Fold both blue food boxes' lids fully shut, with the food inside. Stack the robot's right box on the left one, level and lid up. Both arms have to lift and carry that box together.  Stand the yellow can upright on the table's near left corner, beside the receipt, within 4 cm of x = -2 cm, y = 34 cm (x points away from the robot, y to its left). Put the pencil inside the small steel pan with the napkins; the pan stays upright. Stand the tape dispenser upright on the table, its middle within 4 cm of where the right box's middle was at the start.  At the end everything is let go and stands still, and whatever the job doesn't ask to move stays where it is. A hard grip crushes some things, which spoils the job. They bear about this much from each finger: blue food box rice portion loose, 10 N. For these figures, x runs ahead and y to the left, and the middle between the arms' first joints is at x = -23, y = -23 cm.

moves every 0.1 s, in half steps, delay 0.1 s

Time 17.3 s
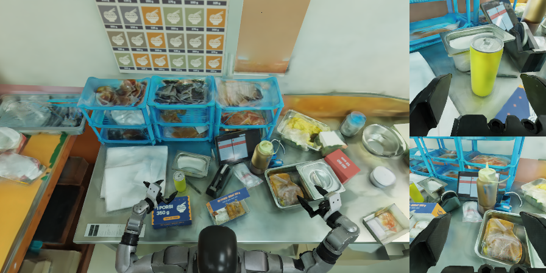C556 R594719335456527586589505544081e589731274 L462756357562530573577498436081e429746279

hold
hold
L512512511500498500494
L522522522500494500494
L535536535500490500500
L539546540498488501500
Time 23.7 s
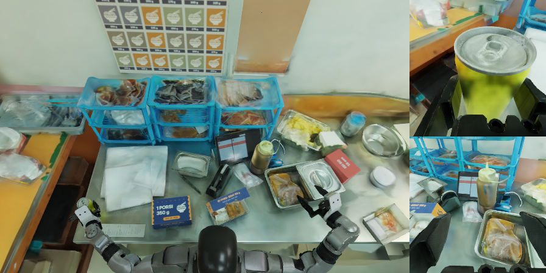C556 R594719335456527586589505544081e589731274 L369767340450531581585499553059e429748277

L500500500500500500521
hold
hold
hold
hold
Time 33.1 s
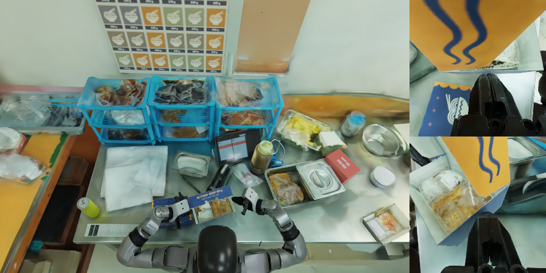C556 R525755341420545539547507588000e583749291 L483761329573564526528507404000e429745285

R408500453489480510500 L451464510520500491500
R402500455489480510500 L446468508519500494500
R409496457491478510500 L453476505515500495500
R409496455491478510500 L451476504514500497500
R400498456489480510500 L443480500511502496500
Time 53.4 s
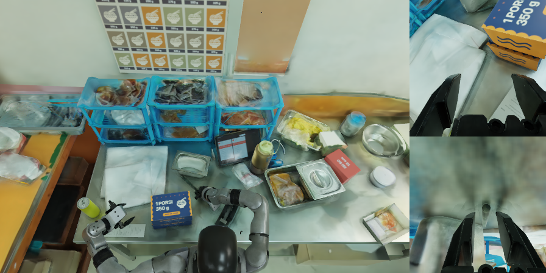C556 R490784363454575547429502429024e547726326 L421756329551561561559527424059e429728266

R499504498
R499504498
R501504497
R501504497500500500476
R501504497498500501476
R503504497499500498488
R504502499499500498494
R504502499499500498494
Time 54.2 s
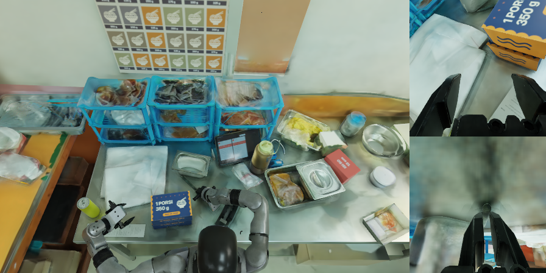C556 R490784363453575547430501429007e547725326 L421756329551561561559527424059e429728266

R502502499499500498494
hold
R503484495
R502468489
R500440481501494497494
R489416480507488496494
R485394488515476482494
R486388490518466471494
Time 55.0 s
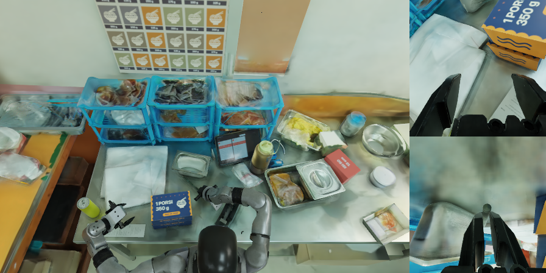C556 R491773360458577547435511425007e547716324 L421756329551561561559527424059e429728266

R494388506521460461494
R501394523521460457494
R510410543523460456494
R520422559523462456494
R526432576526462457494
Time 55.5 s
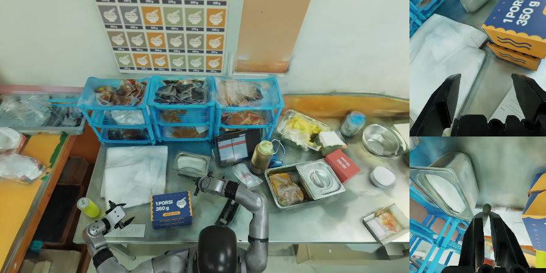C556 R491753363468583546470537412007e538701319 L421756329551561561559527424059e429728266

R527432586528460457494
R525438593531458454494
R526440595532454451494
R522446590535452448494
R524450583535452448494
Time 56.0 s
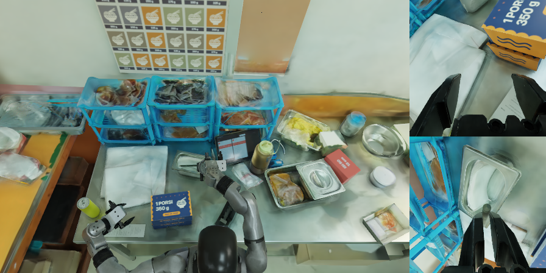C556 R495744380480583551514554417007e529703318 L421756329551561561559527424059e429728266

R519462555526468464494
R515466531517484482494
R511470515511496494494
R507480508507498496494
R506484506508500497494
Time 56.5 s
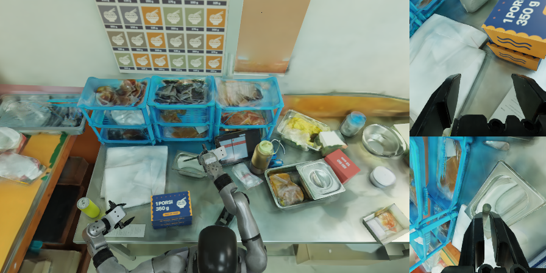C556 R496741386483581555533558425007e525708320 L421756329551561561559527424059e429728266

R506484506506500498494
R504488505
R504490505
R501496502
hold
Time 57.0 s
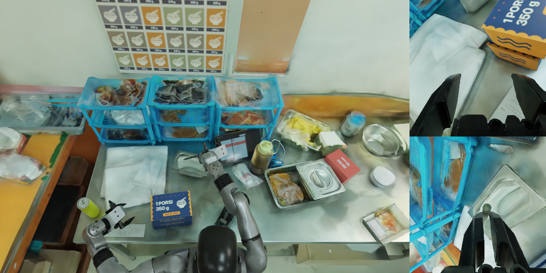C556 R497740386483580557534559427007e525708320 L421756329551561561559527424059e429728266

hold
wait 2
R498518501
R496540501498502501494
R494566500494504500494
R492578501494506502494
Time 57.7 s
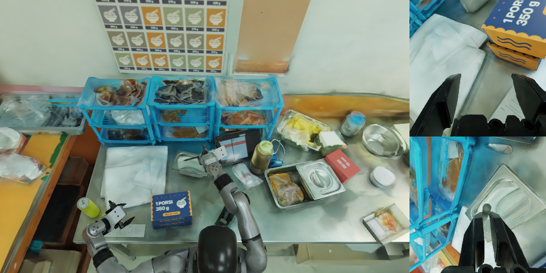C556 R497745387484580557533559426007e525710320 L421756329551561561559527424059e429728266

R489584498492504503494
R491580499494506502494
R489572499494504502494
R490556501
R493540504
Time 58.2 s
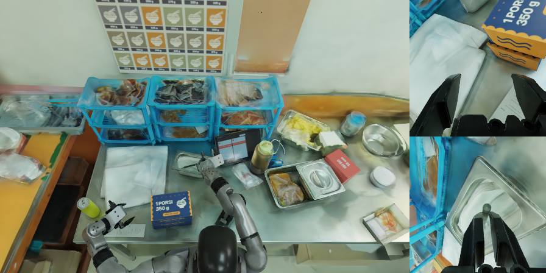C556 R494761387485583554531556423007e523717322 L421756329551561561559527424059e429728266

R494536502
R496524499
R497510499
R497506499
hold
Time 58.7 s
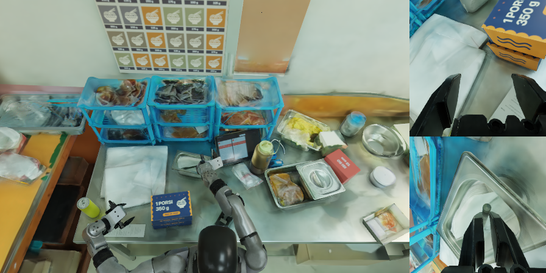C556 R494766387485582555531556423007e523721322 L421756329551561561559527424059e429728266

hold
R499504496
R499504496
R499504496
hold
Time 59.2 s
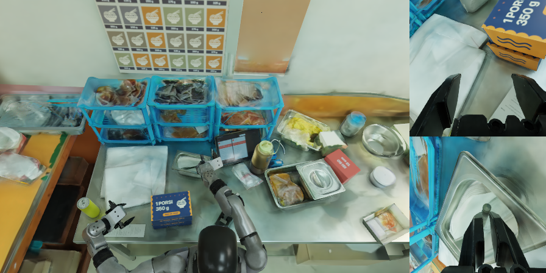C556 R494766386485583554531556423007e522721322 L421756329551561561559527424059e429728266

hold
R501498502500500500514
R501498502500500500511
R498500501500500500508
R499504498
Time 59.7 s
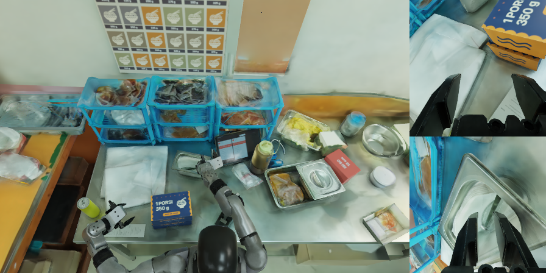C556 R494765387485582555530557423017e522721322 L421756329551561561559527424059e429728266

R499504498
hold
hold
hold
R501486497
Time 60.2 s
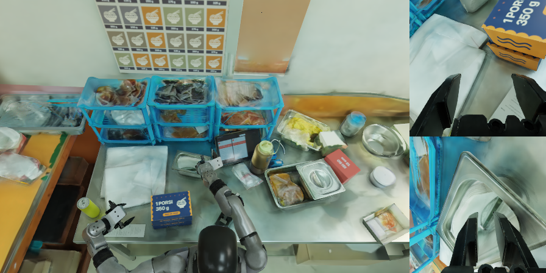C556 R494766387485583554530556423017e523720322 L421756329551561561559527424059e429728266

R502474493
R502460487
R502452482
R503444478
R502440476
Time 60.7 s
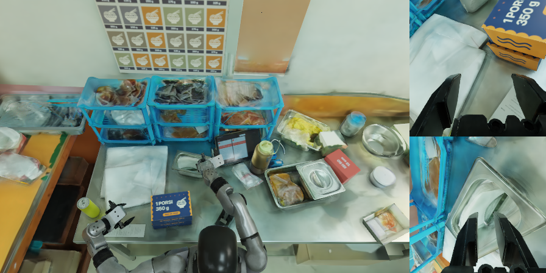C556 R495756385486582556531557424017e524712320 L421756329551561561559527424059e429728266

R503434472
R502428470e502440470
R501454478e499460477
R502486489
R503506497
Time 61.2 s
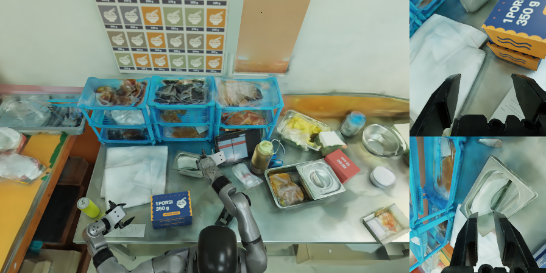C556 R496743381486582555530557424017e525702316 L421756329551561561559527424059e429728266

R499504496
hold
hold
hold
hold
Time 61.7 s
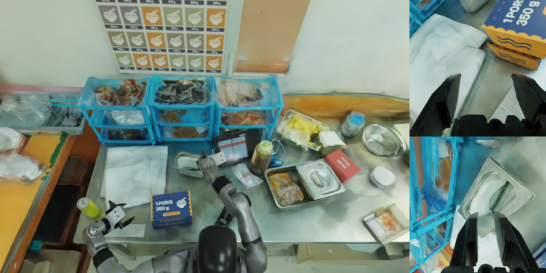C556 R496744381485582555530556423017e525702316 L421756329551561561559527424059e429728266

hold
hold
hold
hold
hold
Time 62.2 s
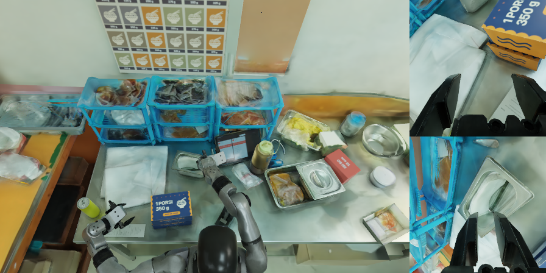C556 R496744381485583554530556423017e525702316 L421756329551561561559527424059e429728266

hold
hold
hold
hold
hold
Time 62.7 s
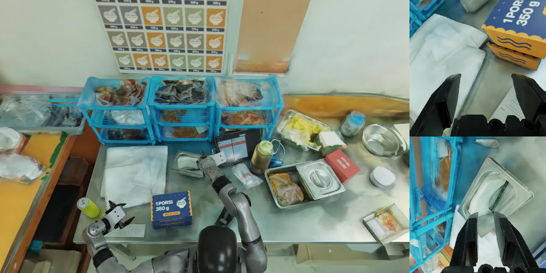C556 R496744381485583554530556423017e525702316 L421756329551561561559527424059e429728266

done
